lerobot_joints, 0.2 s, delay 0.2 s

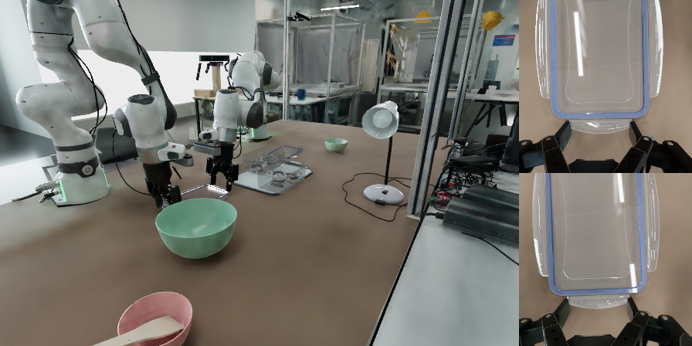R joints 8 5 8 -164 27 169 -96, 347 -443 20, 1 11 -99, 100 -7 1, 79. L joints -59 65 -9 -57 4 131 31, 360 -213 17, -1 -18 -98, -100 7 0, 79. Camera 1078 -961 465, -55 76 -36, 81 58 -1
{"right_j1.pos": 7.8, "right_j2.pos": 4.7, "right_j3.pos": 7.7, "right_j4.pos": -163.5, "right_j5.pos": 26.8, "right_j6.pos": 169.0, "right_j7.pos": -96.3, "right_grip.pos": 90, "left_j1.pos": -58.7, "left_j2.pos": 65.4, "left_j3.pos": -8.8, "left_j4.pos": -57.2, "left_j5.pos": 3.9, "left_j6.pos": 130.7, "left_j7.pos": 30.6, "left_grip.pos": 90}

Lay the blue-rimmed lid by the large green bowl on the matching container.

{"right_j1.pos": 8.2, "right_j2.pos": 4.5, "right_j3.pos": 7.3, "right_j4.pos": -163.6, "right_j5.pos": 25.8, "right_j6.pos": 168.4, "right_j7.pos": -95.1, "right_grip.pos": 44, "left_j1.pos": -58.4, "left_j2.pos": 64.8, "left_j3.pos": -9.1, "left_j4.pos": -57.8, "left_j5.pos": 3.7, "left_j6.pos": 130.2, "left_j7.pos": 30.9, "left_grip.pos": 45}
